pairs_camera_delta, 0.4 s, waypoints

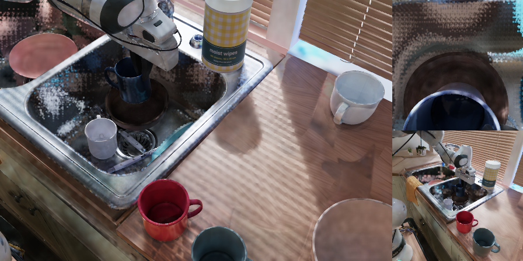R -134 -139 1048, -4 60 80, 79 51 -34, 7. Camera 716, 0 -63 -78

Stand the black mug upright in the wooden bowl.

position x=+0 y=+27 z=+40 rotation rx=+1.0 ry=-1.0 rz=+0.6 grip=-7
